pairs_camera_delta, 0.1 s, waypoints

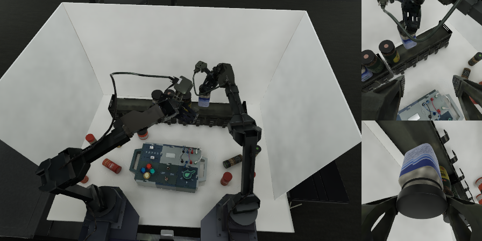R 129 -164 1084, -32 32 89, -58 68 -45, 62. L 27 -54 782, 46 -16 87, 79 52 -32, 66. Camera 1096, 0 -54 -84

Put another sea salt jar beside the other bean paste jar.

R: position x=-14 y=-5 z=-4 rotation rx=+1.6 ry=-1.8 rz=-1.2 grip=-40 | L: position x=+0 y=+0 z=-1 rotation rx=+0.1 ry=+0.2 rz=+0.1 grip=+1
